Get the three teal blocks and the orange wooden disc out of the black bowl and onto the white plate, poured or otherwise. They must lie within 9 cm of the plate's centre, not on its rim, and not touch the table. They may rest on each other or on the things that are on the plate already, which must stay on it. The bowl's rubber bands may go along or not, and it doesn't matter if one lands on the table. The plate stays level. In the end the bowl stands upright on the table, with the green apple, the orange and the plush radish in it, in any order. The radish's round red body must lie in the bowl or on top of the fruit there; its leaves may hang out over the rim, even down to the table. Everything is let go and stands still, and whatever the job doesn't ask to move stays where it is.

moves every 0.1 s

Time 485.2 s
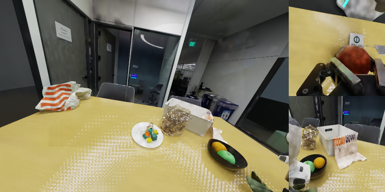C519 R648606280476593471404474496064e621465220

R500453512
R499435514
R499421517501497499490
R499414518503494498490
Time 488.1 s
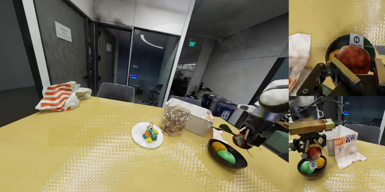C519 R650576334500600500448500415064e629463225

R499498497
R499498498
R499499498
hold
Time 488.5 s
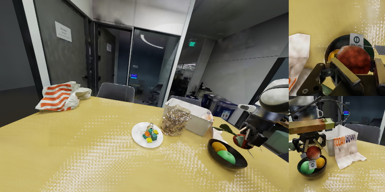C519 R650576333500600500448500415064e629463225

hold
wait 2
R500511503500495500490
R499521505500490500490
R500537506500482500490
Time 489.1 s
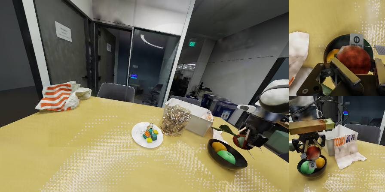C519 R650577333500600500453500412064e630463226

R501552508500477500490
R502560507500478500490
R502563506500480500490
R502557506501487499490
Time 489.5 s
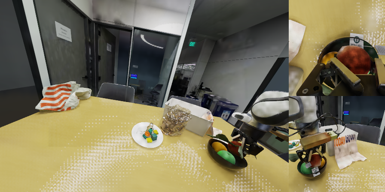C519 R650591333499600499472499404064e632462235

R502550506501492499490
R502534506501496499490
R501522505
R501513504
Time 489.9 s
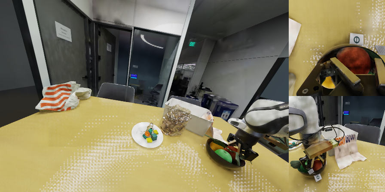C519 R650600334500600498476498403064e633462243

R501508505
R502507505
R502506504
R501506502501500500514
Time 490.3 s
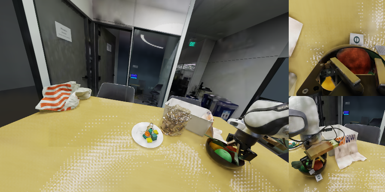C519 R650601335500600500477500403064e634462244

R501504500500500500513
R500502499500500500513
R500500499500500500506
hold
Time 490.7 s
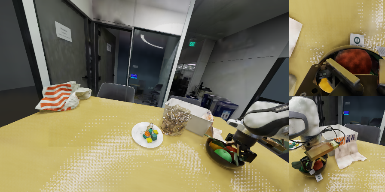C519 R650602335500600500477500403077e634462245

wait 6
R500486499
R500473499
R500453499
R500436498
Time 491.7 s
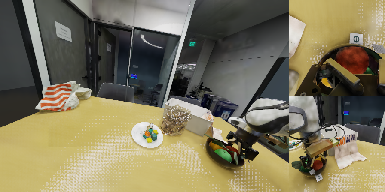C519 R650596335500600500477500403076e633462240

R500427498499501500507
R499425497499501500507
R499434496499501500509
R498444496
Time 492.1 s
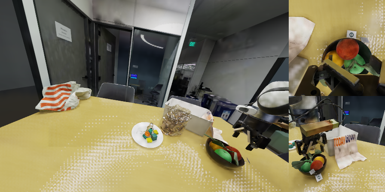C519 R651576336500600502478502403086e632463227

R498458497498501500505
R498469498
R498481499
R498489499
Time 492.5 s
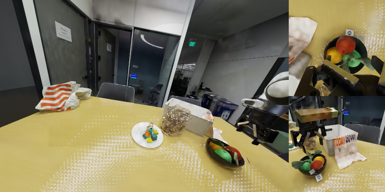C519 R651568335500600502478502403089e632464221

R498494499
R498496499
R498496499
R498496499
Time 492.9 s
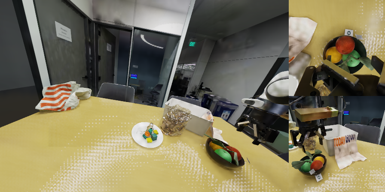C519 R650567335500600501478501403089e632464221

R499496500
R499497501
hold
hold
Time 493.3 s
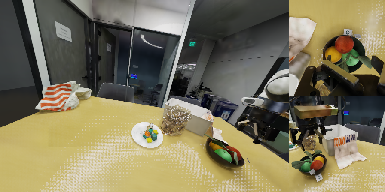C519 R650566335500600500477500403089e631464221

R501502501
R501503501
R501502501
R501501501
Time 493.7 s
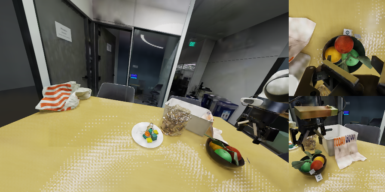C519 R650566335500600499477499403089e631464222

hold
hold
hold
hold
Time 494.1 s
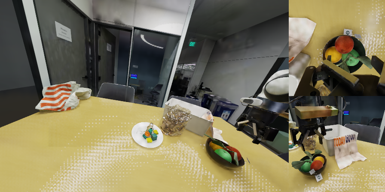C519 R650566335500600499477499403089e632464222

hold
hold
hold
hold
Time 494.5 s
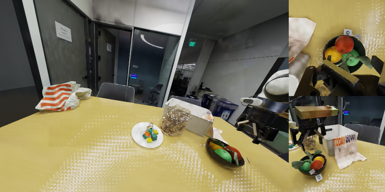C519 R650566335500600499477499403089e632464222

hold
hold
hold
hold
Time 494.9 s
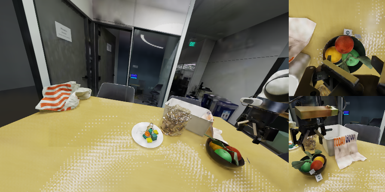C519 R650566335500600499477499403089e632464222

done
